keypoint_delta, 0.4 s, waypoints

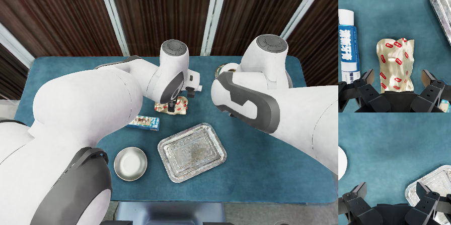R 227 693 323, 0 100 0, -16 0 -99, 85. L 5 761 373, 0 100 0, -16 0 -99, 85. Camera 834, -2 92 38, 100 2 0

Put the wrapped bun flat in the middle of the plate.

R500500500501500504499500496 L503548507497499495507500502
